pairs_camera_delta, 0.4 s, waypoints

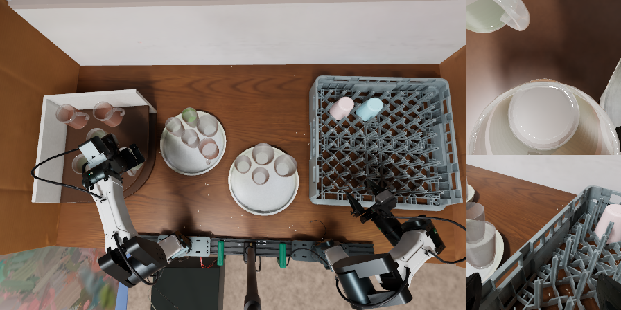R 395 108 807, -46 -77 45, 87 -49 4, 72. L -378 13 911, -13 -17 98, 88 -48 4, 94. Camera 1042, -6 -20 -98

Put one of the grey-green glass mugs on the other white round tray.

R: position x=+0 y=+0 z=+0 grip=+1 | L: position x=-1 y=-3 z=-6 rotation rx=+0.8 ry=-0.6 rz=+0.1 grip=-8
